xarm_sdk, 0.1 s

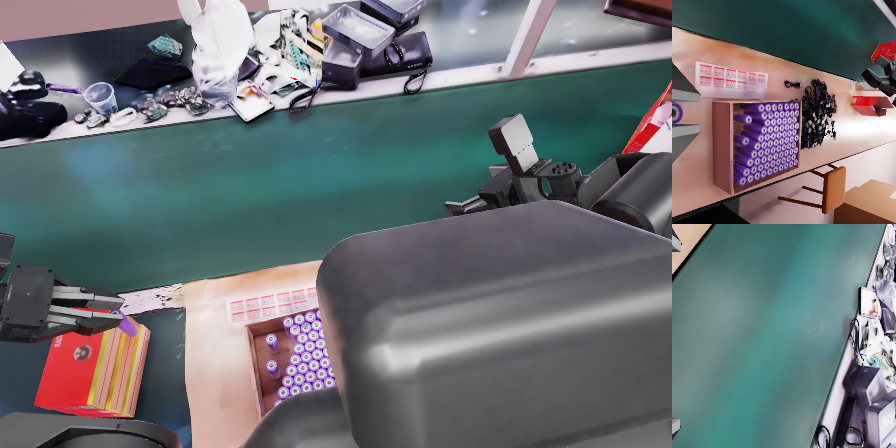R 433 -227 153, 61 36 -71, 51 -86 -1, 107. L 280 342 235, -4 -80 -60, -100 0 7, 18. Camera 16 78 852, 48 -9 -87, -18 -98 0
right.set_servo_cartesian([432.7, -227.1, 152.8, -179.6, -44.9, 30.1])
right.set_gripper_position(850)
left.set_servo_cartesian([280.0, 342.3, 234.7, 173.1, -52.7, -84.4])
left.set_gripper_position(143)

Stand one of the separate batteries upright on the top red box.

right.set_servo_cartesian([432.8, -227.0, 152.8, -179.6, -44.9, 30.2])
left.set_servo_cartesian([280.9, 346.2, 236.9, 173.5, -52.6, -84.6])
left.set_gripper_position(87)
